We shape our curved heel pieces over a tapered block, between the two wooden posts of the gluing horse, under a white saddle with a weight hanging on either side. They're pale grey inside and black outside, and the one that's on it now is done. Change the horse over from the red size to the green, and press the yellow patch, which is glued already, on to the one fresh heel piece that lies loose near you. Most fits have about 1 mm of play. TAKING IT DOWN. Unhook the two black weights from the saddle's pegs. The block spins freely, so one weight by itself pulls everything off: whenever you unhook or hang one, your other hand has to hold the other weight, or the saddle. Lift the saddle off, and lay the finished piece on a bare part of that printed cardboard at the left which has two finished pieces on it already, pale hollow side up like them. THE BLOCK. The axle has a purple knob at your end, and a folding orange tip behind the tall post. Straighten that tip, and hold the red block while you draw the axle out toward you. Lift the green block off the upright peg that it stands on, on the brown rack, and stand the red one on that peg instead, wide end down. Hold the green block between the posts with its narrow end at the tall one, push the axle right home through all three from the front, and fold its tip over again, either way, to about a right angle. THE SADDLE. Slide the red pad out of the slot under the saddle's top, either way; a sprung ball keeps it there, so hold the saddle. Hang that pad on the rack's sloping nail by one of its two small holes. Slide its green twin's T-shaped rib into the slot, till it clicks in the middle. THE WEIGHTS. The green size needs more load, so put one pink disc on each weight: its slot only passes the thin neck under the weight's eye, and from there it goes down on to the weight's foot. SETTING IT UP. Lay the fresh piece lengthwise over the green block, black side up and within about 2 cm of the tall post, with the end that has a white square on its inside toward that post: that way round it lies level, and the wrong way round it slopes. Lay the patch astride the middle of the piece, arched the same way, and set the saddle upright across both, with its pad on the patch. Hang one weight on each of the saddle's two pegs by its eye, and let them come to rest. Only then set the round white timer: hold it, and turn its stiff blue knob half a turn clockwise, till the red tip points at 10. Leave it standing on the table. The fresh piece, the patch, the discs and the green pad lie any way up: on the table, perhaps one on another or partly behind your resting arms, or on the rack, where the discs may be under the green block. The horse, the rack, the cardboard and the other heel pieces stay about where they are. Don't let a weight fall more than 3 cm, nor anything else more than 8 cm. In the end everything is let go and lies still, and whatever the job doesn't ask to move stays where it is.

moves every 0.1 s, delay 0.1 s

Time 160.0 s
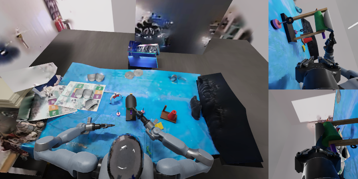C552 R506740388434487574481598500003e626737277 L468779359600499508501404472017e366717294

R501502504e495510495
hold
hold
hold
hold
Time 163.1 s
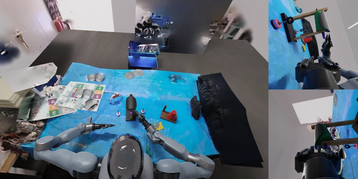C552 R513748380436487576481598501013e628736269 L468779359600499508502404472017e366717294

R522512485508491492540e511479485
R524518496510491489540e507486492
R521517500511491489540
R520516503511490489534
R520516503511490489521
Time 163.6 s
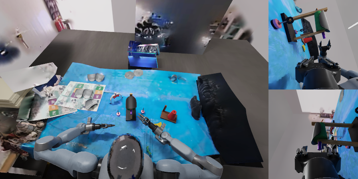C552 R521755374420487559496599516078e632729265 L468779359600499508502404472017e366717294

R521517504511490488508
R520517503511490489500
R520515504512490489500
R519516503511490489500
R520514504511491490500
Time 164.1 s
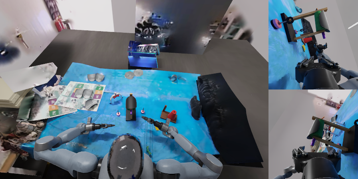C552 R529763373408494539510592537085e632728269 L468779359600499508502404472017e366717294

R520515504511491490500
R519516503511490489500
R519514504511490489500
R519513504511490489500
R518514503511490490500
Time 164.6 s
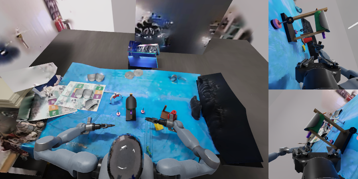C552 R537770372402507520517580558085e630729276 L468779359600499508502404472017e366717294

R518514503512490490500
R518514504512490490500
R519513504511490489500
R518513504511490489500
R518513503512490490500
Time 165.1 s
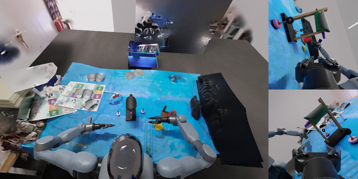C552 R546779371403524502517563576085e628728285 L468779359600499508502404472017e366717294

R517513503512490490500
R517513502512490490500
R517512502512489490500
R517513502511489490500
R516513503511490490500e499487514
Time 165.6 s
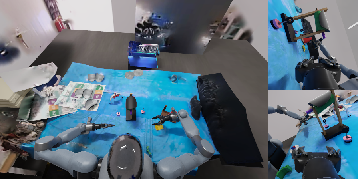C552 R555786370410542490510543590085e627726291 L468779359600499508502404472017e366717294

R516513502512490490500e500485512
R518513501512489489500
R518513501511489489500
R516513501511489489500
R515512501512489490500
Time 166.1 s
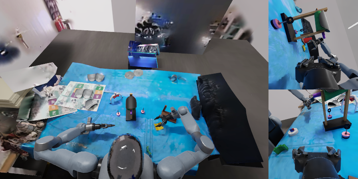C552 R564795369423562483498524597085e627721296 L468779359600499508502404472017e366717294

R514511501512489490500
R508506501507494494500e503486503
R506504502506494496500e503485504
R510507501507493494500
R509507502508493493500
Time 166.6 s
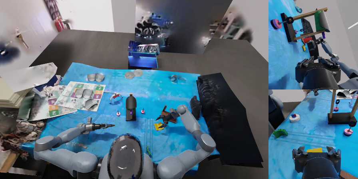C552 R570800369435574483486510598085e628716297 L468779359600499508502404472017e366717294

R504503501505496497500
R502501501504497498500
R504503501504497497500e502489501
R504503501504496497500e502487502
R504502501504496497500
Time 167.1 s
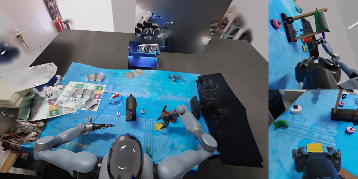C552 R572803369441579484479504598085e628713296 L468779359600499508502404472017e366717294

R505503501504496497500
R504503501504496497500
R501501502503498498500
R499499502
R499498502
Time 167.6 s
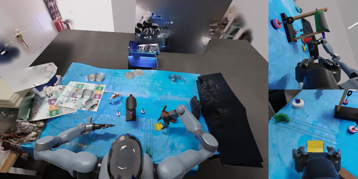C552 R574804369445582485475501597085e629712296 L468779359600499508502404472017e366717294

R499498502
R499498502
R499499502
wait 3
R495506498
R491511497
R489513494
R491511495
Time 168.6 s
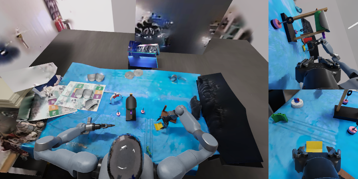C552 R572807369445582486475500597085e629712296 L468779359600499508502404472017e366717294

R493509496
R494508497
R494508497
R496506497e500495503
R497505497e500494503
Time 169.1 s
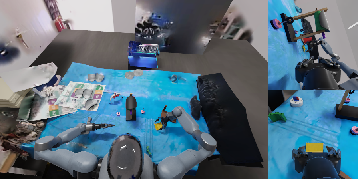C552 R569811367445582486475500597085e628713297 L468779359600499508502404472017e366717294

R496504499
R494505499
R496503498500500501475
R498502498500500500475
R499501499500500500481
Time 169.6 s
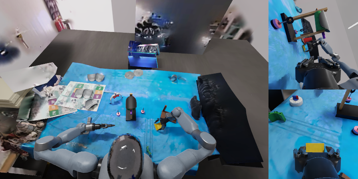C552 R568812367445582486475500597071e628712298 L468779359600499508502404472017e366717294

R499501499500500500490
R499501499500500500490
R499501499499500500490
hold
hold
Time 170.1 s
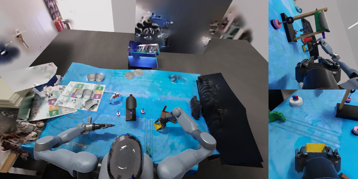C552 R568812367445582486475500597071e628712298 L468779359600499508502404472017e366717294

hold
hold
R500491499 L514496497496500500540
R499482499501500501490 L528492493492500499540
R498477501 L533489490492500499540
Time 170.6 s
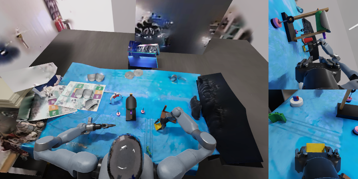C552 R568810366445582485475501597071e629712296 L473778359600500509502403478045e366717294

R490479500506498503490 L533489489492500499540
R482481498510497506490 L534488489491500499529
R481483496511496506490 L533488490492500499517
R481486494511496506490 L533488490492501499505
R478487495511496507490 L535488489492501499500
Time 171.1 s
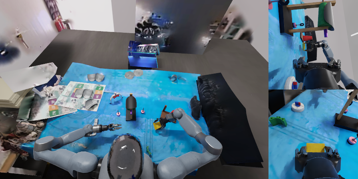C552 R561802365439579495472485595071e632709289 L488774354599500510501400493085e366717294

R480489494510496507490 L533488490493500499500
R477487493513496508490 L519492493496500499500
R474484492515495509490 L506496497
R470483489516494510490
R469483491516494510490
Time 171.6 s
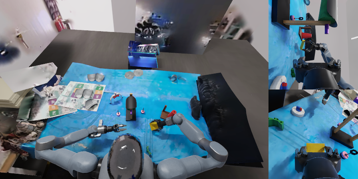C552 R550796362428569508469459586071e635708280 L497771351599500510500400500085e367717295

R470484489515495509490
R470483490516495510490
R470482489516494510490e502506485
R471483489515494510490e501508488
R471483490515495510490 Le500495505
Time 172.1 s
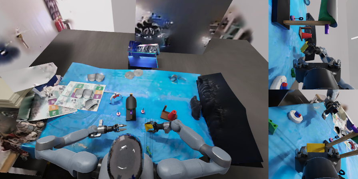C552 R535789357417553518471432567071e636709273 L497771352599500510500400500085e367717296

R472484490516495510490 Le500495505
R471483490516495510490
R471483489515495510490
R471482489515494510490
R471483490515494510490
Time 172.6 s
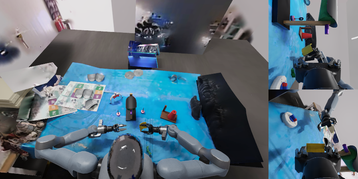C552 R522782352408533523479412542071e636713272 L497771352599500510500400500085e367716296

R472483491516495510490
R472484491516495509490
R474485492514495509490
R478486494512496508490
R484490496509498506490 Le501495505
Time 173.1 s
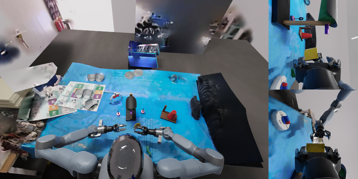C552 R508775347403512520491402516071e634720275 L497771352599500510500400500085e367716297

R492494499505499503490 Le501494505
R493494500504499503490
R493493500506499503490
R492494499505498503490
R494495500504499502490
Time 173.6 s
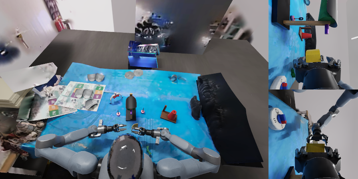C552 R504772346402505518496400507071e632724277 L497771352599500510500400500085e367715298

R496495501504499502490
R496495500504499502490e499499507
R496495501503499502490e499498508
R496496500503499502490
R496496500503500502490
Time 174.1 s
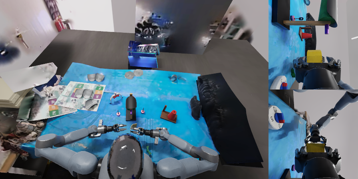C552 R501771345401501517500400502071e631725279 L497771352599500510500400500085e367715298

R498498501 Le501496504
Le501496504
R500498500
hold
hold
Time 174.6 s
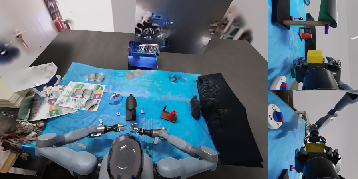C552 R501771345401500517500400501071e631725280 L497771352599500510500400500085e367714299

hold
hold
L509500501500498501500
L516500502499496502500
L514499497
L512499497
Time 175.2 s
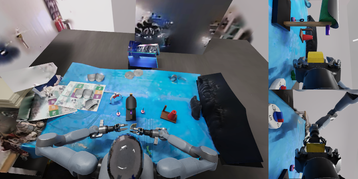C552 R501771345401500517500400500071e631725280 L501771352599502514502400500085e368715300

L512500500499499500500
L510500499
L508500499
L508500500
L508500500
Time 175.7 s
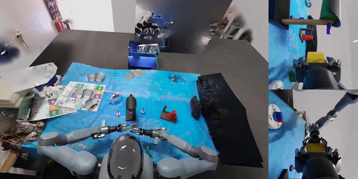C552 R501770345401500517500400500071e631725280 L505771353599502515502400501085e369716302

L506499500
L506499500
L506500501
L507499500
L504500500
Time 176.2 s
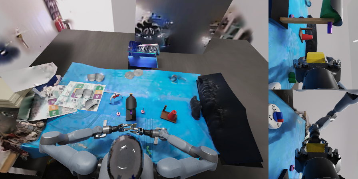C552 R501770345401500517500400500071e631725280 L508771353599502515502400501085e370717303

L501500500500500500474
L501500500500500500474
L501499500500500500480
L501499500500500500489
L500500500500500500489
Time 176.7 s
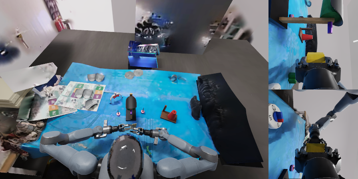C552 R501770345401500517500400500071e631725279 L508771353599502515502400501072e370717304

L500500500500500500489
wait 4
R500500500500500500518
R500500500500500500518
R500500500500500500515
R500500500500500500505
hold
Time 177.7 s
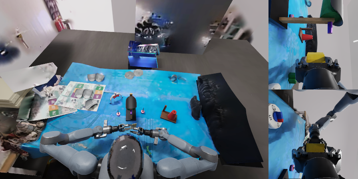C552 R501770345401500517500400500088e631725279 L508771353599502515502400501072e370717304

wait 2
R507500499
R514500498
R523502497
R527503497
R532504497 L499486506507503502490
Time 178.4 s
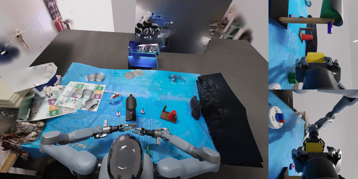C552 R508769344401499517501400499088e633722276 L508771353599502515502400501072e370717304

R534504495 L498473512514505505490
R522504497 L498476513512503503490
R508504499 L499477510511504503490
R500502499 L498474510514506504490
R500502499 L498475513512503503490
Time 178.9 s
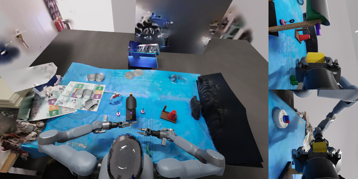C552 R517770343401499517501400499088e635718273 L508759358600506507508403479072e369713304

R500502498 L497476512512503503490
R500502499e500495505 L497474512514505505490
Re500494505 L498475513511504503490
R501499502 L497477513512504503490
L496475513515505504490
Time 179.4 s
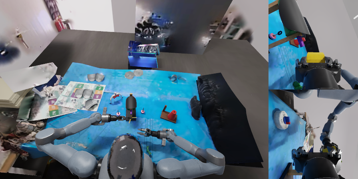C552 R517770343401499517501400500088e635717274 L507749363599512501511409460072e369708305

L498475513512503502490
L498478513512504503490
L498476514515506506490
L497468522518506506490
L497473522518506506490
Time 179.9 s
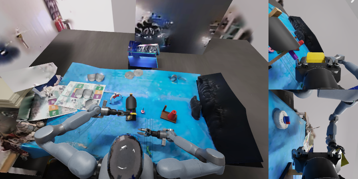C552 R517770343401499517501400500088e635716274 L506735370598519496512424436072e371704309

Re500495505 L498482522517506507490
Re500495505 L498484523517506507490
L498489525517506508490e512480520
L498493527517506508490e513477521
L498499527517506509490
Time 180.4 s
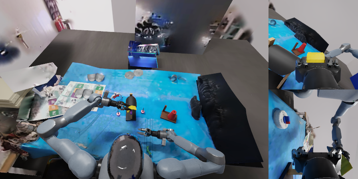C552 R517770343401499517501400500088e635715275 L506729380594534492511450414072e376698318

L498504528516506510490
L499508528515506510490
L500511529515505510490
L499512527514505510490
Re500495505 L499510522512504508490e515483513
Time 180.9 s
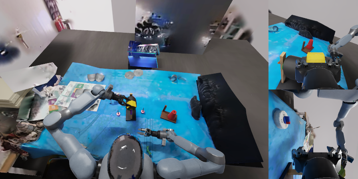C552 R517770343401500517501400500088e635715275 L506734393585553494507477403072e384691327

Re500495505 L499507519510503506490e512483510
L497505511505502505490
L498504509504501504490
L498505510505501504490
L499505509505502503490
